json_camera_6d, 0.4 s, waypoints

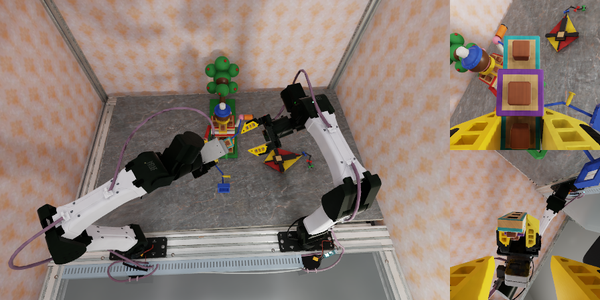R 71 -29 752, -91 36 23, 37 93 4, 53. L -46 6 775, 47 -23 85, 47 88 -2, 31. Camera 956, 0 -52 -85
{"right": {"position": [0.071, -0.029, 0.752], "rotation": [0.204, -0.119, 0.972, 0.373, 0.927, 0.035], "gripper": 0.053}, "left": {"position": [-0.046, 0.006, 0.775], "rotation": [0.745, -0.413, -0.524, 0.472, 0.881, -0.023], "gripper": 0.031}}

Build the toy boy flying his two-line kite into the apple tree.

{"right": {"position": [0.066, -0.022, 0.747], "rotation": [0.183, -0.068, 0.981, 0.381, 0.925, -0.007], "gripper": 0.053}, "left": {"position": [-0.031, 0.014, 0.749], "rotation": [0.700, -0.306, -0.645, 0.396, 0.918, -0.005], "gripper": 0.000}}
